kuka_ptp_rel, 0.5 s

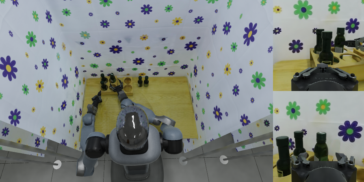R joints -31 84 -31 83 33 -10 36, 612 170 108, 90 39 -20, 40 -92 0, 77. L joints 78 -68 -39 -102 -20 7 17, 534 296 68, 95 -22 -21, -22 -97 0, 0. Camera -150 -17 1382, 45 -1 -89, -4 -100 -1

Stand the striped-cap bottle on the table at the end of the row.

R: PTP_REL {A1 1.98, A2 1.88, A3 0.16, A4 -4.42, A5 0.43, A6 1.24, A7 -1.40}
R: GRIP(77.9)
